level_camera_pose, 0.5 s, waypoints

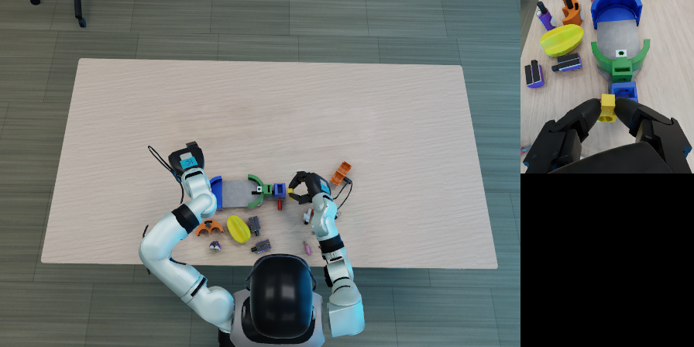R 114 1086 279, -72 69 -5, -1 6 100, 13, tips -10 73 124, -9 93 122, -47 42 56. L -166 944 298, -1 100 -1, -16 1 99, 94, tips 19 25 124, 20 136 130, 46 40 54. Camera 1200, 1 95 30, 100 -1 0
R528771320428569495499506600013t500500500i500500500m500500500 L459736324499600499484501599094t500500500i500500500m500500500

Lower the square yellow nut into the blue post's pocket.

R521773325413550496496501600000 L459736324500600499485502599094
